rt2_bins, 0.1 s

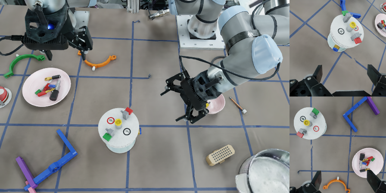R 488 -173 337, -1 -1 -100, 5 -100 1, 88. L 576 126 218, 4 -58 -82, -79 -52 33, 88. Camera 876 14 801, -50 5 -86, 1 100 5

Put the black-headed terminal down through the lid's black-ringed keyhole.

0 128 128 128 128 128 128 0 128 124 125 117 117 119 0
